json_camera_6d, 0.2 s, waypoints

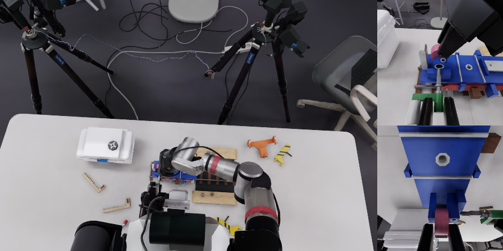R -124 181 1257, -45 30 84, -6 93 -37, 17. L -137 279 1244, 7 -61 79, 100 4 -6, 11. Camera 1358, -1 -37 -93
{"right": {"position": [-0.124, 0.181, 1.257], "rotation": [0.888, 0.221, 0.403, -0.065, 0.929, -0.366], "gripper": 0.017}, "left": {"position": [-0.137, 0.279, 1.244], "rotation": [-0.003, -0.788, -0.615, 0.997, 0.043, -0.060], "gripper": 0.011}}

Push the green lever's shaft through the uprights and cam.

{"right": {"position": [-0.125, 0.182, 1.259], "rotation": [0.888, 0.218, 0.404, -0.061, 0.929, -0.366], "gripper": 0.000}, "left": {"position": [-0.138, 0.279, 1.244], "rotation": [-0.004, -0.789, -0.615, 0.997, 0.042, -0.061], "gripper": 0.000}}
